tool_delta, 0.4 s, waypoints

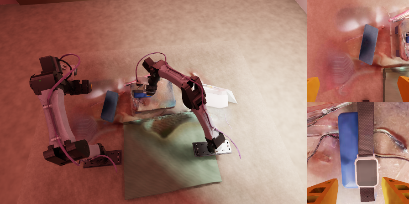R -49 903 555, -34 94 -6, -4 5 100, 51. L -372 648 408, -5 89 46, 99 0 11, 93. Camera 948, -1 89 46, 100 2 0

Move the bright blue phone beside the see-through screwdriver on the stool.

R499508515495504498499 L500500500
